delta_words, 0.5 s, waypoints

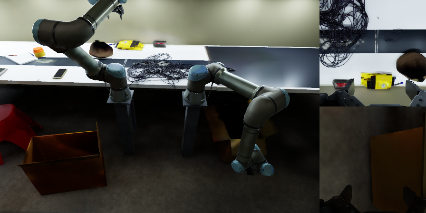R 657 1247 817, 4 76 65, 4 -65 76, 87. L -321 375 1440, 3 87 50, -100 1 6, 87. Camera 1419, 0 64 77, 100 0 0

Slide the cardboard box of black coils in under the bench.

R left 3 up 2 away 14 tipnear 4 open 1
